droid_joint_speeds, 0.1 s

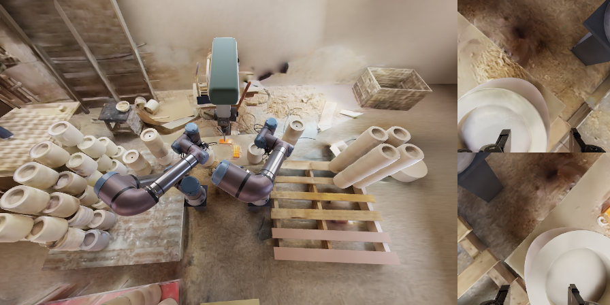R joints 57 -116 137 -110 -90 13, 305 -267 340, 0 0 -100, 71 70 0, 61. L joints 55 -125 141 -105 -90 -79, 266 208 340, 0 0 -100, -71 71 0, 62. Camera -356 -5 1403, 52 -1 -86, 0 -100 0

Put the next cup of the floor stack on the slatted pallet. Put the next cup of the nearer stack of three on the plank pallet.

[0.00, 0.00, 0.00, 0.00, 0.00, 0.00, 0.30, 0.00, 0.00, 0.00, 0.00, 0.00, 0.00, 0.30]
